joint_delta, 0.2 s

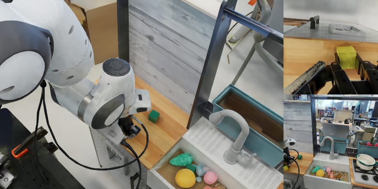R joints 2 55 1 -112 -5 168 0, 554 47 182, 0 0 -100, -14 99 0, 28. Camera 255 -349 1078, 41 42 -81, 71 -70 0

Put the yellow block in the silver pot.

R498431502444500486500472
